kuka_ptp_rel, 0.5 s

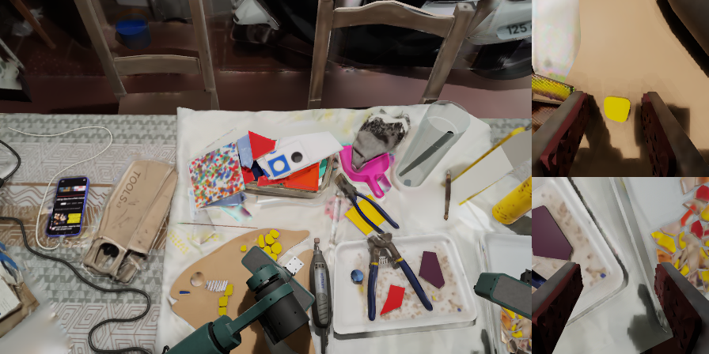R joints 126 -86 47 113 10 -130 -108, 373 -338 133, 30 -17 -94, -47 -88 1, 41. L joints -106 -106 145 -87 1 94 -15, 431 68 19, 21 -17 -96, -68 -74 -2, 28. Camera 231 101 848, 50 2 -87, 0 -100 -2

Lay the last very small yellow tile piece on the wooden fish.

R: GRIP(41.5)
L: PTP_REL {A1 0.63, A2 -1.99, A3 -1.30, A4 -9.71, A5 2.85, A6 11.24, A7 -2.43}
L: GRIP(27.4)
